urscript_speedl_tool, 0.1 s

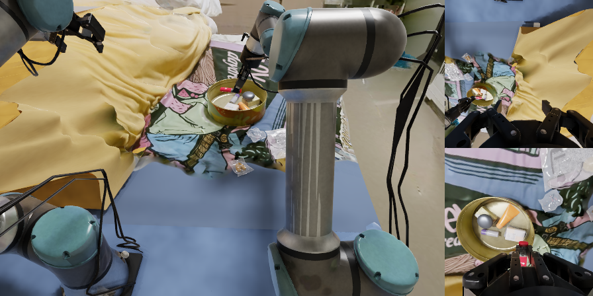R 55 594 980, -33 94 7, -22 0 -98, 21. L -338 312 692, 5 88 48, -100 2 7, 88. Camera 735, 0 68 73, 100 0 0

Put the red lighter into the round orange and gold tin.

speedl(in_tool([0.015, -0.028, 0.049, 0.00, 0.00, 0.00]), a=5) # right
rq_move(253) # right
speedl(in_tool([0.000, 0.000, 0.000, 0.00, 0.00, 0.00]), a=5) # left
rq_move(0) # left
